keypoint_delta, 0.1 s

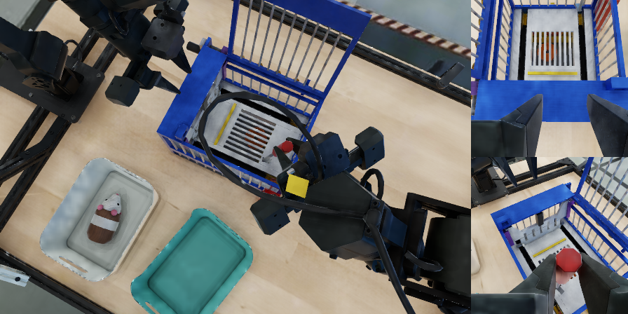R 68 464 116, -44 60 67, 83 0 55, 15. L -88 520 246, 50 84 -23, -43 1 -90, 34. Camera 732, 0 97 22, 100 0 0

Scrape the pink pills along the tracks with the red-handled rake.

R520444503473500462437495457 L500500500498500496502500504
